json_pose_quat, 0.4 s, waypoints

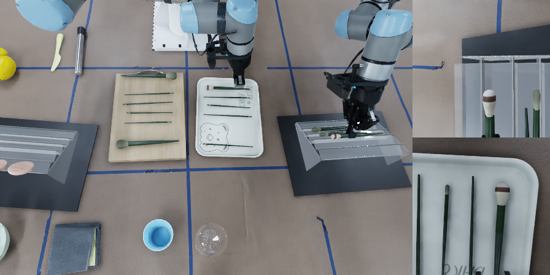R 310 170 51, 3 12 -99, -100 0 -3, 28. L 547 468 132, 53 2 -85, -85 -4 -53, 10. Camera 847 -13 808, -40 8 -91, 6 100 6
{"right": {"position": [0.310, 0.170, 0.051], "rotation": [0.054, -0.705, 0.707, 0.033], "gripper": 0.028}, "left": {"position": [0.547, 0.468, 0.132], "rotation": [0.200, -0.694, 0.664, -0.192], "gripper": 0.010}}

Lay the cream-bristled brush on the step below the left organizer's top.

{"right": {"position": [0.302, 0.167, 0.045], "rotation": [0.038, -0.683, 0.728, 0.035], "gripper": 0.029}, "left": {"gripper": 0.000}}
